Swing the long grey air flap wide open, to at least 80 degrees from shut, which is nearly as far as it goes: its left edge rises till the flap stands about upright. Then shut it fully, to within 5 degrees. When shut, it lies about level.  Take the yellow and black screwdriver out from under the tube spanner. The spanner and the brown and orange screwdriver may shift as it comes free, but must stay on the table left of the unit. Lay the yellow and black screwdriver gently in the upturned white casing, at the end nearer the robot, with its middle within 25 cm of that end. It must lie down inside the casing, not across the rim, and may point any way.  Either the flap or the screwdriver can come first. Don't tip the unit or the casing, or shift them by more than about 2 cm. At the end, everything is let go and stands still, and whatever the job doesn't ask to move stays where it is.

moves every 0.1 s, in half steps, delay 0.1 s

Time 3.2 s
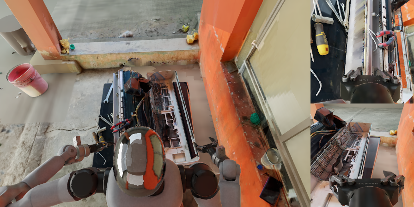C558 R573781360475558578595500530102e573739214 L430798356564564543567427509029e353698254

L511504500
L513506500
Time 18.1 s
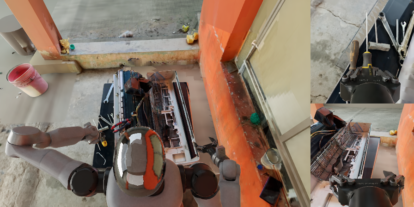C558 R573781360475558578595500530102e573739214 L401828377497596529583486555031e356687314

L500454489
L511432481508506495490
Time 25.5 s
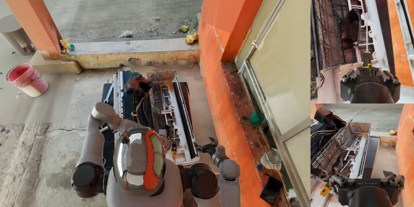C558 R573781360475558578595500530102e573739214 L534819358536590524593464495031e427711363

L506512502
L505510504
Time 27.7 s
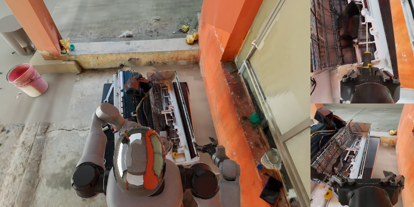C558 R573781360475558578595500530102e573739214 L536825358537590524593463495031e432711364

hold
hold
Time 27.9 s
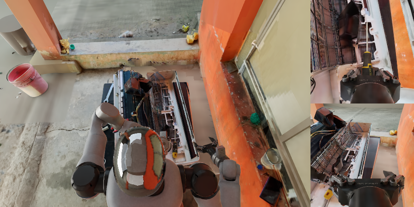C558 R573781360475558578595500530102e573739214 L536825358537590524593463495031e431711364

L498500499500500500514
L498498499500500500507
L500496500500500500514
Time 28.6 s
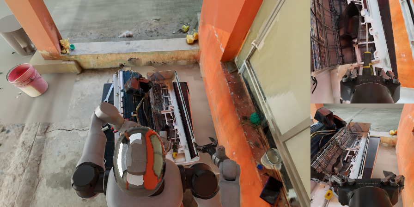C558 R573781360475558578595500530102e573739214 L535823358537590524593463495048e430710364

L486448491e470486500
L485424488
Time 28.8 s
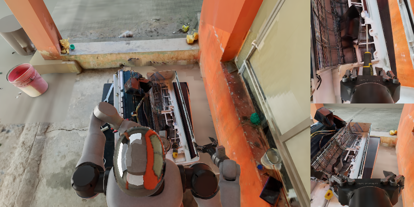C558 R573781360475558578595500530102e573739214 L534819358537590525593463495049e428708364

L484410486
L483400488
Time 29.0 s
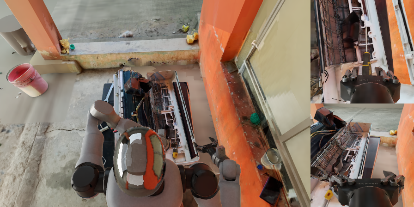C558 R573781360475558578595500530102e573739214 L532810357537590525593463495049e424704364

L481400487e458462498
L483396489e455470495
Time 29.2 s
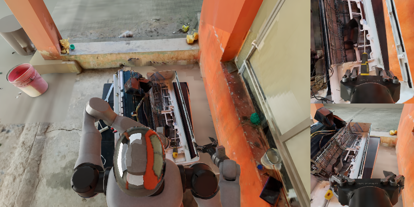C558 R573781360475558578595500530102e573739214 L529800356536590525593463495049e420699364

L483398488
L493436491
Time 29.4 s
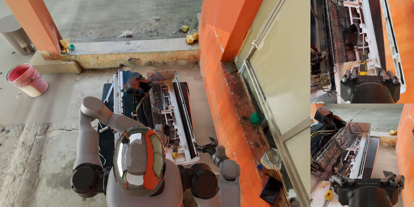C558 R573781360475558578595500530102e573739214 L527790355537590524593463496049e416696363

L499478496
L498500495
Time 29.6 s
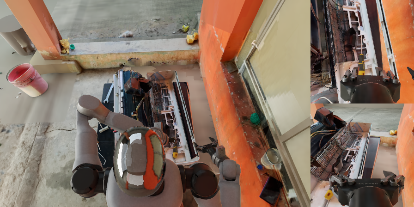C558 R573781360475558578595500530102e573739214 L528787355537589525593463495049e415694363

hold
hold
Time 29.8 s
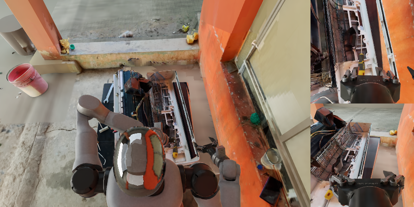C558 R573781360475558578595500530102e573739214 L528787354537589525593463495049e415694363

hold
hold
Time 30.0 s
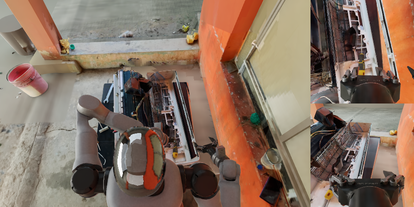C558 R573781360475558578595500530102e573739214 L527787354537589524593463495049e415694363

hold
hold
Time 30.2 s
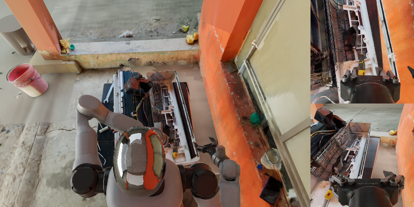C558 R573781360475558578595500530102e573739214 L527787354537590524593463495049e415694363

hold
hold
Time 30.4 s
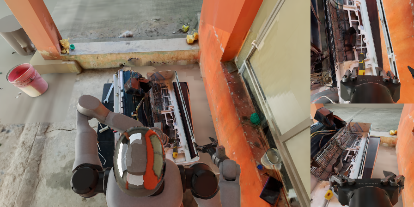C558 R573781360475558578595500530102e573739214 L527787354537590524593463495049e415694363

hold
hold
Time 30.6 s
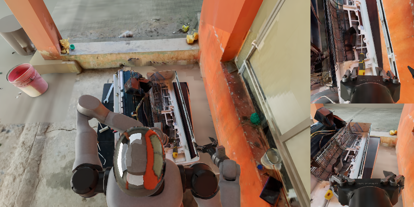C558 R573781360475558578595500530102e573739214 L527787354537590524593463495049e415694363

hold
hold
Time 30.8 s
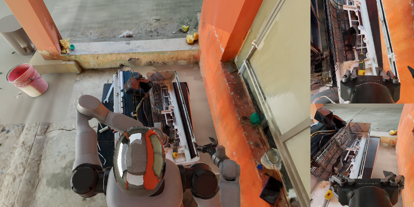C558 R573781360475558578595500530102e573739214 L527787354537590524593463495049e415694363

hold
hold
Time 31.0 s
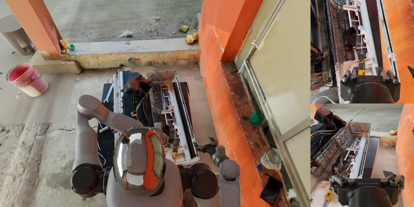C558 R573781360475558578595500530102e573739214 L527787354537590524593463495049e415694363

done
